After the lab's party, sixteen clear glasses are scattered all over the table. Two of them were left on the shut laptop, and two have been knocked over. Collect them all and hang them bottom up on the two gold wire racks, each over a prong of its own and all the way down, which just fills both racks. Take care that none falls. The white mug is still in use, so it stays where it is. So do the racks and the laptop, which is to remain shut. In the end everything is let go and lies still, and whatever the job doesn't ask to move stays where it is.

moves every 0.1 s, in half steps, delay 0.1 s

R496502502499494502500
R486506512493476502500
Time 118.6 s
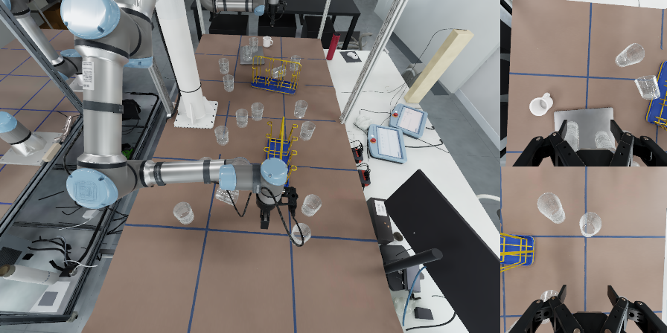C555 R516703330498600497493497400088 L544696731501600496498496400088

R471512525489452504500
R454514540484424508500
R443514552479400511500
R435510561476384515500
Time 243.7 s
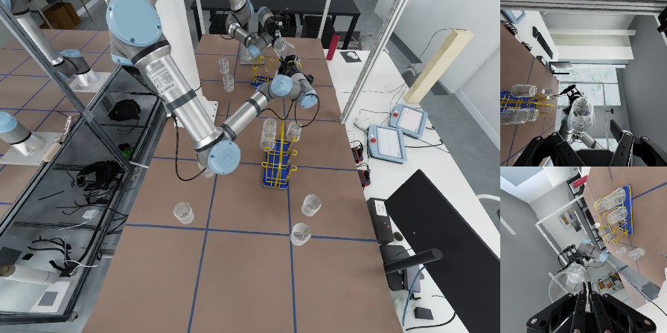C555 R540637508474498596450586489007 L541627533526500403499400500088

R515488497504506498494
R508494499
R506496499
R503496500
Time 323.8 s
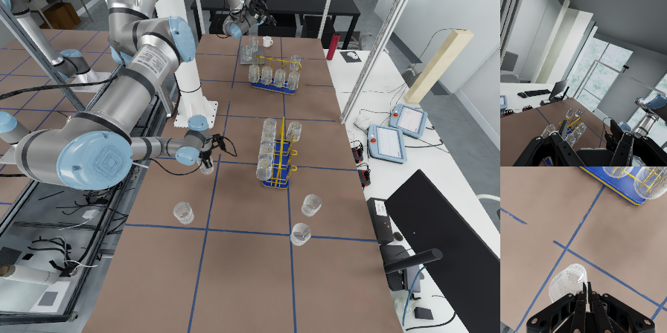C555 R448725405498600505546506411006 L522610526532516407420452464088

R501496498
hold
hold
hold
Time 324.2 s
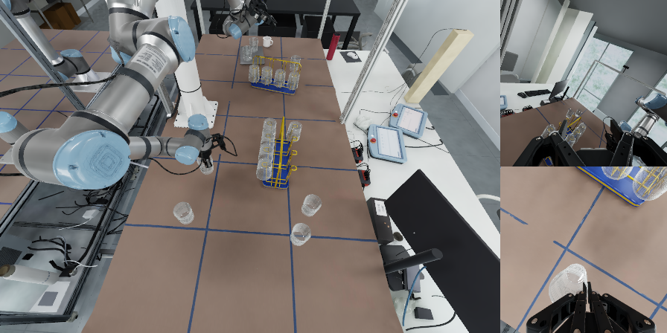C555 R448724404497600505546506411006 L522610526532516407420452464088

hold
R502502507503500500495
R512506524510496497495
R527510553519492495495
R549512591531486489495
R574512627545478484495
R599504664557470475495
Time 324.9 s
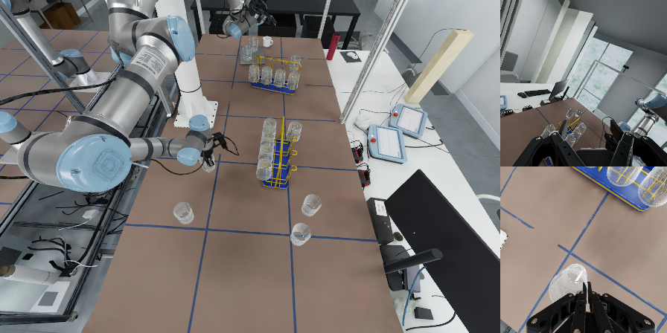C555 R449725408499600510547509412006 L522610526532516407420452464088

R624490696568462467495
R649468723576454457495
R622466677561462463495
R638442689564456453495
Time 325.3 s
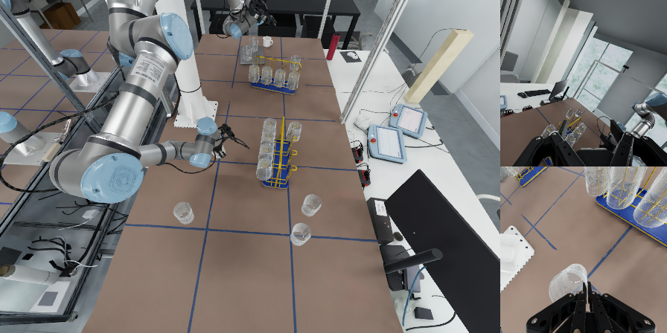C555 R462725428506594534560524423006 L522610526532516407420452464088

R652412700568450444495
R624422661555460451495
R642390677562452439495
R656354685566446424495
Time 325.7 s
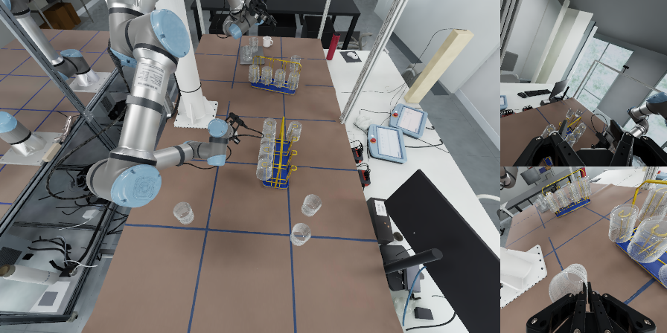C555 R478718451514579560577529444006 L522610526532516407420452464088

R626376647553456437495
R640340656557450423495
R643306655561444408495
R613338622548456424495
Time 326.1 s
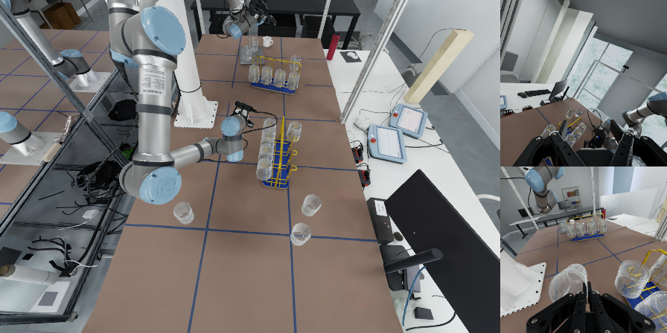C555 R497701473519554582594514469006 L522610526532516407420452464088

R617304623551450408495
R614278618552448396495
R589318588541458413495
R587292587544454400495
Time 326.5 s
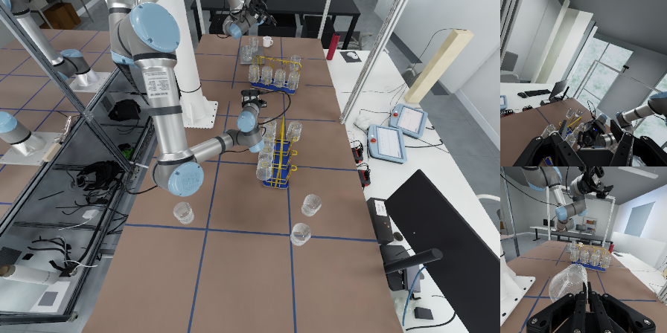C555 R512678488516528595598482489006 L522610526532516407420452464088

R579276578544454390495
R575254573547452377495
R556302555537462400495
R548300547535462396495
